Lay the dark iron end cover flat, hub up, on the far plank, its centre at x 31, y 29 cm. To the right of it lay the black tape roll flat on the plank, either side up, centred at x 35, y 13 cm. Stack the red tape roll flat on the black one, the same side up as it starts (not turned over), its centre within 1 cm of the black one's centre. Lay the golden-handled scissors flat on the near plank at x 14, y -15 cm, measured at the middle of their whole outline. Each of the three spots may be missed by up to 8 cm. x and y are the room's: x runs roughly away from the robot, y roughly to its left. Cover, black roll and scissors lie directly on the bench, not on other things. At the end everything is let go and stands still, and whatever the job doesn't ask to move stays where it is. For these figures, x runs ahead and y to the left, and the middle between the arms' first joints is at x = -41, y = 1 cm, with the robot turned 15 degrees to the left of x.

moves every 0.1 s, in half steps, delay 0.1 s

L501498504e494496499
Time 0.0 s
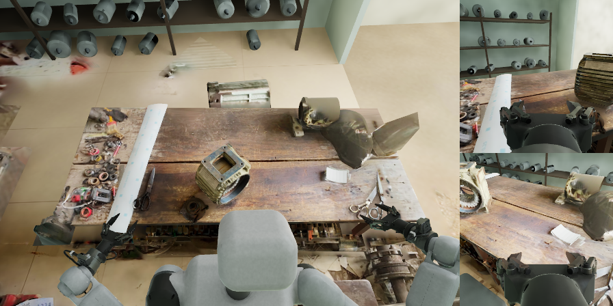C557 R639776350458560568585499553090e622751224 L386773344535524590593499464089e418794225

L501492514499502504500e475484495
L503486528496506511500e445466488
L510482543493510516500e420448486
L522486555491514518500e402430490
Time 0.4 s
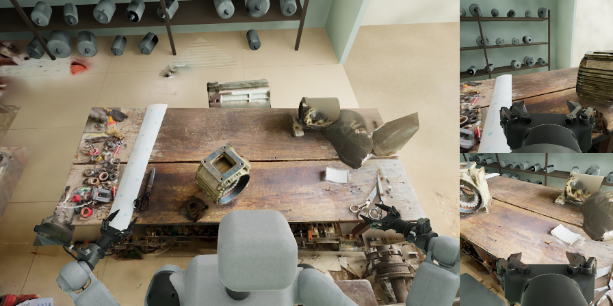C557 R639776350458560568585499553090e622751224 L386770349536527589593503462089e410789224

L537492566487516519500e392414498
L552504572485518519500e384398511
L571520574483522519500e385386527
L588544571479524516500e389378547
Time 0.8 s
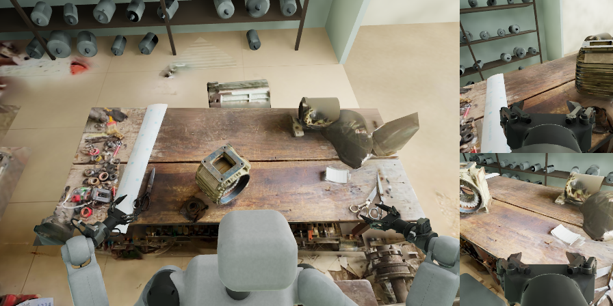C557 R639776350458560568585499553090e622751224 L394769364541540582587512452089e388770225

L603564562474524515500e396374566
L610584547472522515500e412378583
L613600528472520513500e429388599
L614612509472520511500e445400610
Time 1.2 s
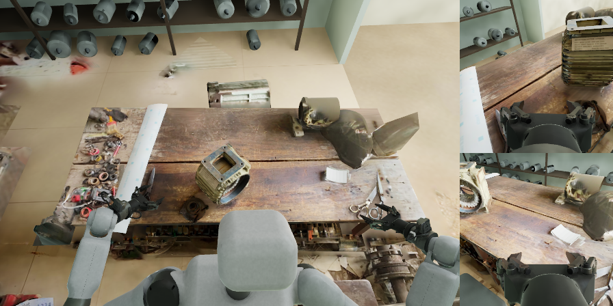C557 R639776350458560568585499553090e622751224 L414781377547557568577511437089e368746240

L606616492472518511500e460416615
L594612479472516511500e476434612
L581604467476514511500e487450604
L562588464479512510500e496464586
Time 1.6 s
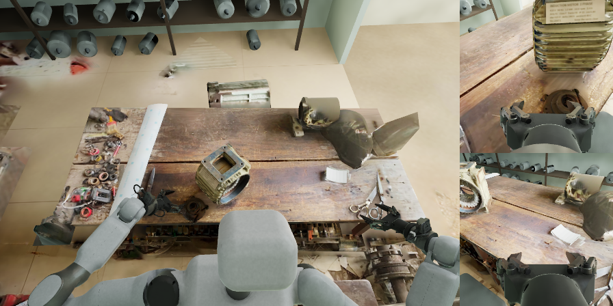C557 R639776350458560568585499553090e622751224 L435804376548572550568505427089e360729262

L547566469485508507500e500478565
L525536483491504504500e501486538
L510512490e501494514
L502504498
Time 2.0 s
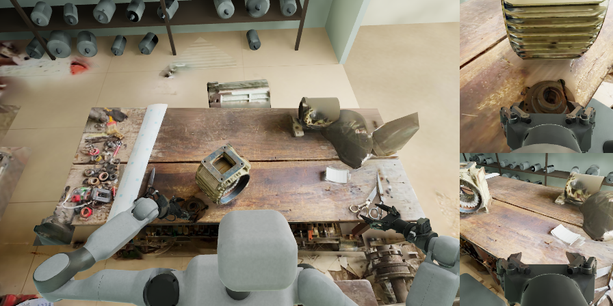C557 R639776350458560568585499553090e622751224 L443815371547578540565500424089e360724275

hold
hold
hold
hold
L500502502500500500482
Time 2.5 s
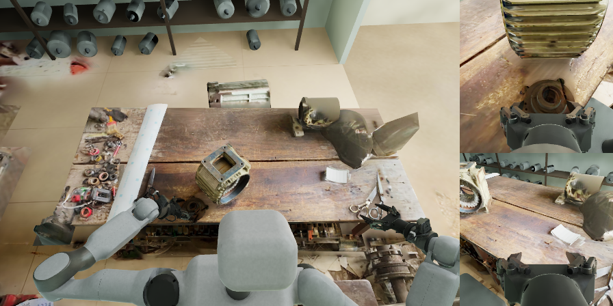C557 R639776350458560568585499553090e622751224 L443815371547579540565500424089e360724275

L500506502500500500482
L500510502500500500488
L502512500
L502512500
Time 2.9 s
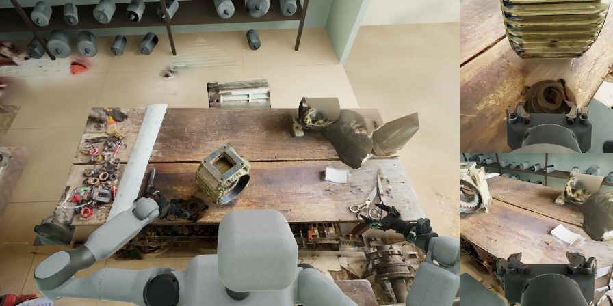C557 R639776350458560568585499553090e622751224 L443816371547578540565500424072e360724276

L502512500
L500512500
L502510500
L502510500
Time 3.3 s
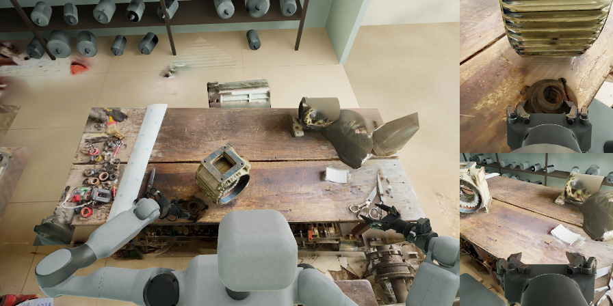C557 R639776350458560568585499553090e622751224 L444818372547578540565500424072e360723278

L502510500
L500512500
L502512500
L502512500
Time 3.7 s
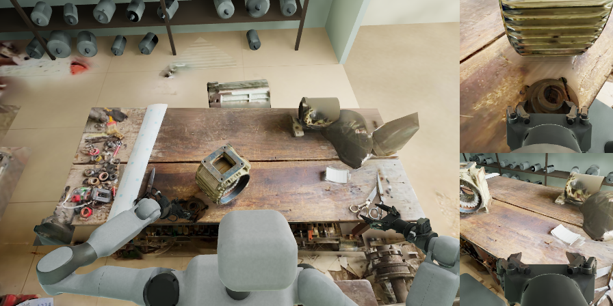C557 R639776350458560568585499553090e622751224 L444820372547578540565500424072e360723279

L502512500
L500512500
L500510500e503488514
L500506500e502488510
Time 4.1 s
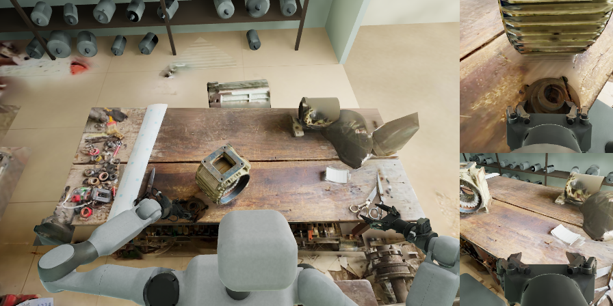C557 R639776350458560568585499553090e622751224 L444822372547578540565500424072e361723281

L500500500
hold
hold
hold
L500498500500500500460
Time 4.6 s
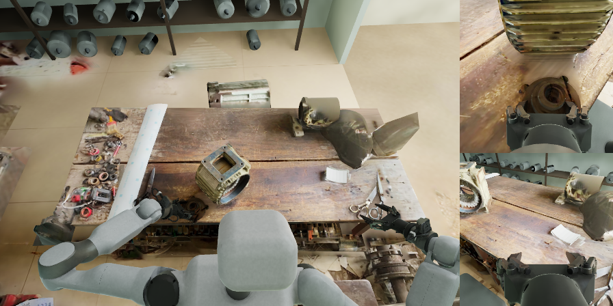C557 R639776350458560568585499553090e622751224 L444822373547579540565500424072e361721282

L500496498500500500460
L500498498500500500460
L500498498500500500460
L500498500500500500467
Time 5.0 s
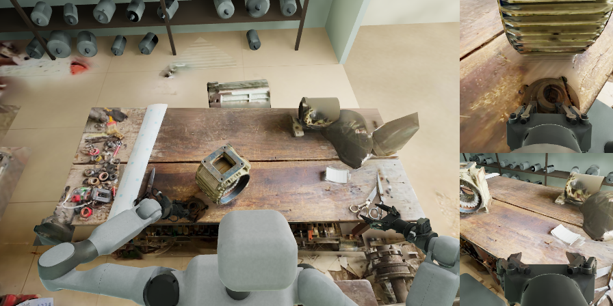C557 R639776350458560568585499553090e622751224 L445821372547579540565500424033e361721282

L500498500500500500467
L488472502500500500467
L476446504
L449424524
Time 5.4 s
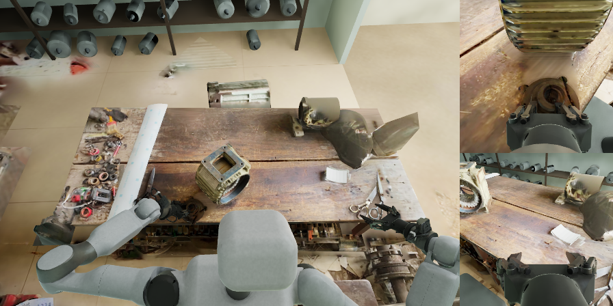C557 R639776350458560568585499553090e622751224 L442820370546580538565498424033e360722279

L425412536508500499490
L418416562508496499490
L434414581508496499490
L451414597506498501490
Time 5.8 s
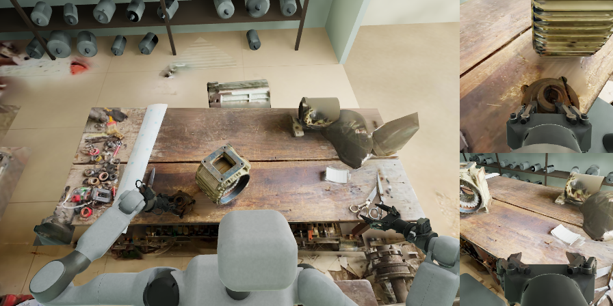C557 R639776350458560568585499553090e622751224 L428806376547580538565498424033e360724271

L459416605
L467424598
L472432589506498499490
L485456552e510462533
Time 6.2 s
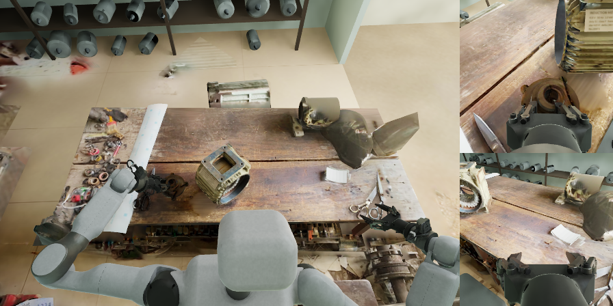C557 R639776350458560568585499553090e622751224 L420794394546580539565499424033e361717282

L497474525e504476511
L501486508
L503484508
L506482509
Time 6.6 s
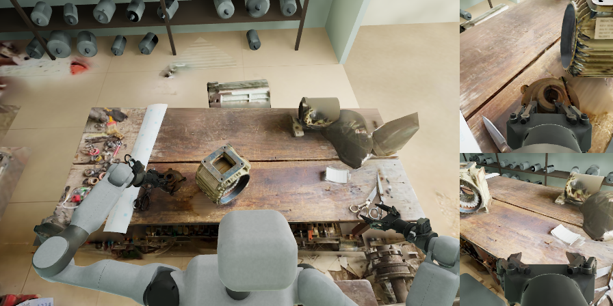C557 R639776350458560568585499553090e622751224 L419792397546580539566499425033e362713286

L506482509
L505486507
L503490506
L503496504
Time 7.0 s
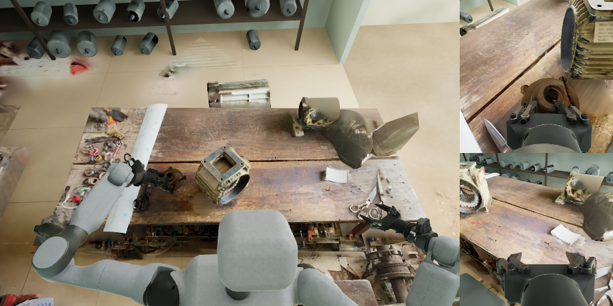C557 R639776350458560568585499553090e622751224 L419790398546579540566500425033e362713286

hold
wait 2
L495500507e501498506
L487502529499498504490e507488525
L478504559500494510490e516478554
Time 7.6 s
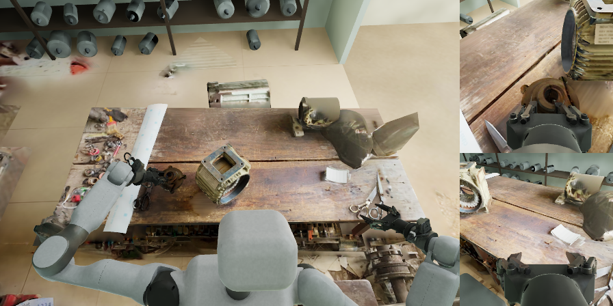C557 R639776350458560568585499553090e622751224 L419789400546579541566501425033e363712288

L478506590500494512490e527474580
L484510613501494514490e542478604
L504516631502494512490e557486622
L533520642502494510490e573502631
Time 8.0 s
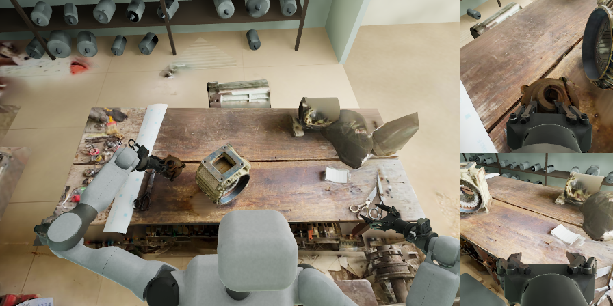C557 R639776350458560568585499553090e622751224 L417790420538582543568507427033e370708306

L563532645503496508490e588520636
L595544641504496501490e602540632
L619558624501496496490e610558620
L633570603501496492490e615570603
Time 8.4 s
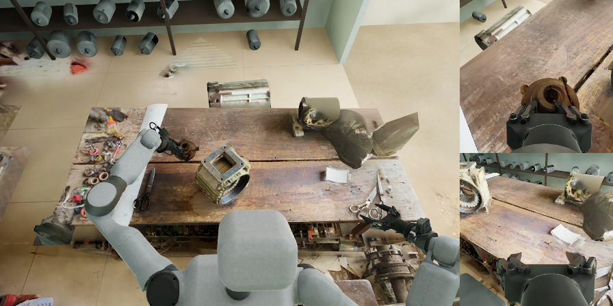C557 R639776350458560568585499553090e622751224 L435797449535582545569510428033e389713332

L637574580500496490490e613574581
L626574556498496488490e603574560
L607566537496494489490e589566542
L575554523497494492490e568550526
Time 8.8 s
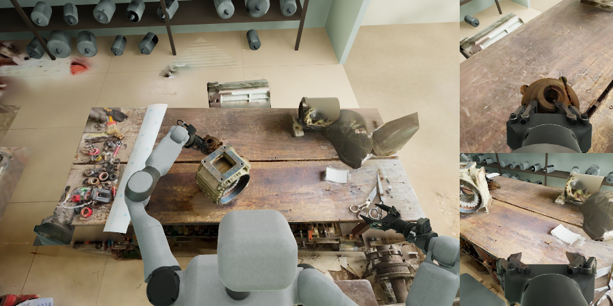C557 R639776350458560568585499553090e622751224 L465812463541579545570503429033e411726348

L537534513497496496490e539530513
L503514508e513512504
L489502506
L488500502
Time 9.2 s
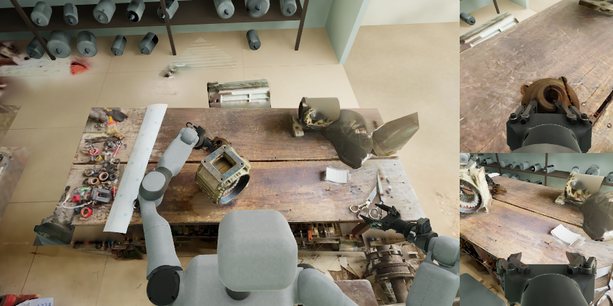C557 R639776350458560568585499553090e622751224 L474817465543579544572500430033e419733352

L492500501
L492500501
L492500501
L496500499
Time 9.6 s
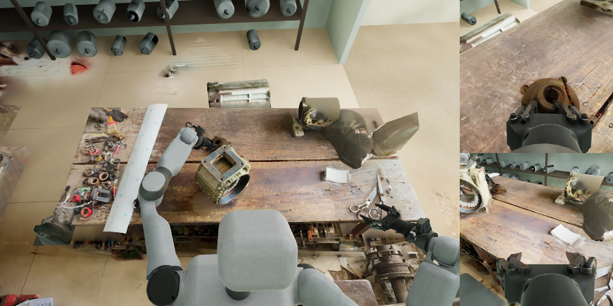C557 R639776350458560568585499553090e622751224 L473817465543579544572500430033e419733352

hold
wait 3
L498504500
L498508500
L500510500
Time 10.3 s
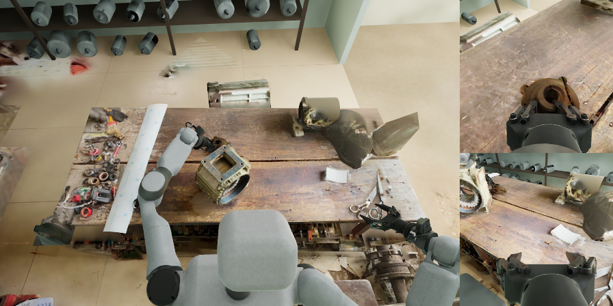C557 R639776350458560568585499553090e622751224 L473817465542579544572500431033e419733352

L502514500
L506516497
L506516497e507492503
L504516497e509490502
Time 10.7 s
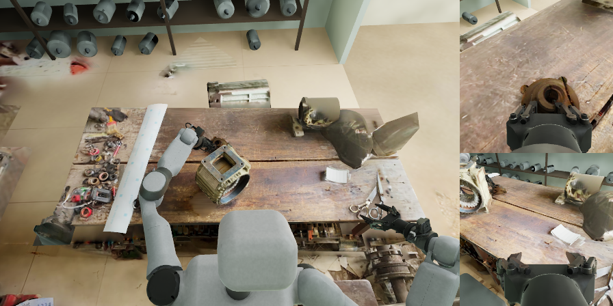C557 R639776350458560568585499553090e622751224 L473819465543579544572500431033e420733352

L500510500
L501504504
hold
L504502499
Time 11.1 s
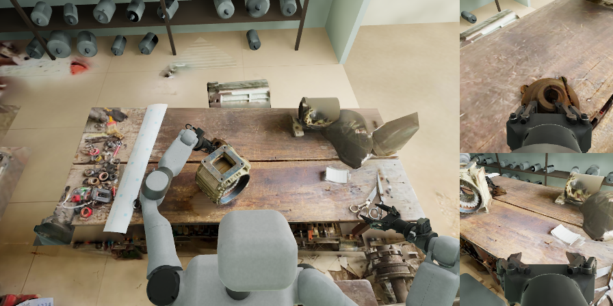C557 R639776350458560568585499553090e622751224 L472821465542579544572501431033e421732352

L504502497
L504502499
hold
hold
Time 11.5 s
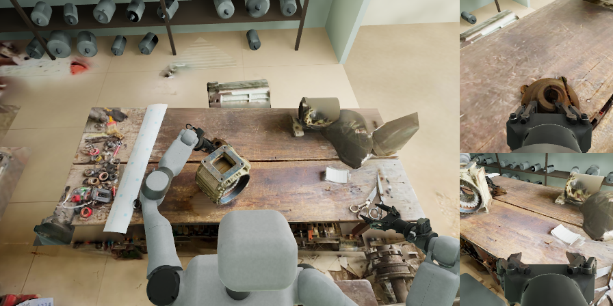C557 R639776350458560568585499553090e622751224 L473821466542579544572501431033e421732352

L504504497
L504502497
hold
hold
